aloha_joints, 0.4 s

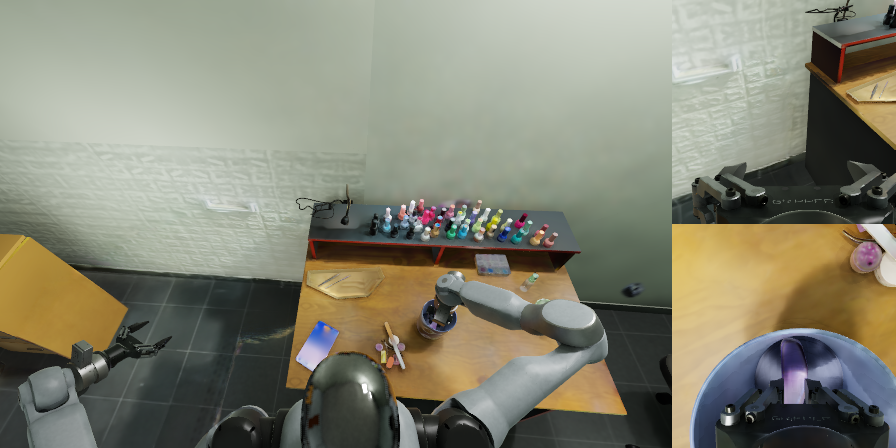R joints -135 -36 65 102 -9 17 -50, 403 -339 37, 0 0 -100, 50 86 0, 20. L joints 135 -39 -113 -91 -41 24 75, 307 589 284, 73 -39 -57, -47 -88 0, 102. Camera -69 2 1272, 62 2 -78, 0 -100 -3
[2.354, -0.685, -1.967, -1.591, -0.709, 0.416, 1.311, 1.00, -2.360, -0.620, 1.140, 1.781, -0.155, 0.296, -0.869, 0.20]

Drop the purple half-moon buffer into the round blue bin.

[2.354, -0.685, -1.967, -1.591, -0.709, 0.416, 1.311, 1.00, -2.362, -0.624, 1.141, 1.776, -0.158, 0.304, -0.866, 0.40]
